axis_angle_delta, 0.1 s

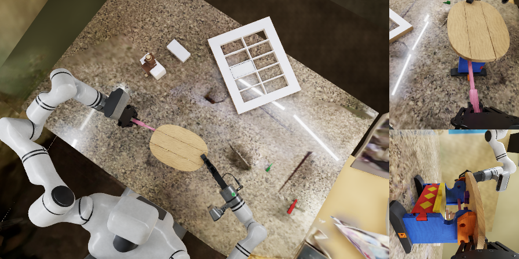R 319 -83 151, 44 90 0, 0 0 100, 19. L 316 213 126, 3 -49 -87, -100 -7 0, 14. Camera 292 -54 1163, 10 5 -99, 48 -88 1

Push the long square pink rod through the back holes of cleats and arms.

right position: 0.0 0.0 0.0; gripper: 2.0
left position: 0.1 -0.8 0.0; rotation: -0.63 -0.44 -0.64 0.3; gripper: 0.0
